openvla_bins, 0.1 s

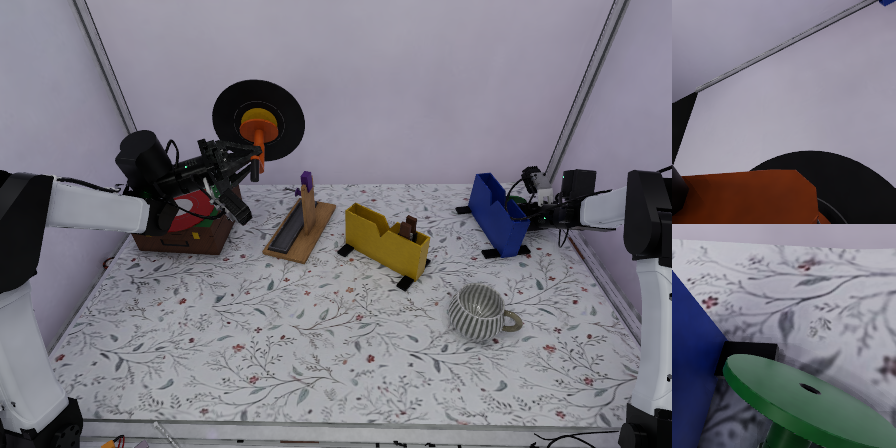R 464 -23 984, -31 -4 95, 95 -10 30, 47. L -148 -128 699, 93 -34 16, -3 37 93, 20. Camera 654, -2 -76 -65

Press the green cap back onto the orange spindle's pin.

128 128 128 128 128 128 126 128 128 128 128 128 128 0
